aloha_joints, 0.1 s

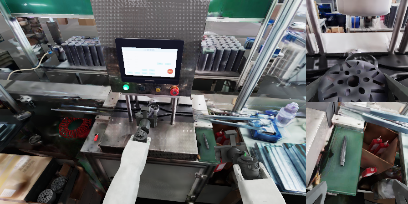R joints 10 -11 -2 111 0 -50 1, 554 -297 80, 78 -9 -62, 2 -99 17, 89. L joints 17 1 -14 -70 5 3 -4, 785 84 88, 98 -16 -13, -16 -99 0, 75. Torso joints -135. Base. Camera 156 60 742, 74 -1 -67, -1 -100 0
[0.288, 0.016, -0.246, -1.214, 0.091, 0.055, -0.067, 0.83, 0.182, -0.185, -0.028, 1.944, 0.002, -0.869, 0.021, 0.99, -0.135, 0.000, 0.000, 0.000]

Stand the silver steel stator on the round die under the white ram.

[0.394, 0.013, -0.290, -1.073, 0.135, 0.008, -0.088, 0.38, 0.182, -0.185, -0.028, 1.944, 0.002, -0.869, 0.021, 0.99, -0.135, 0.000, 0.000, 0.000]
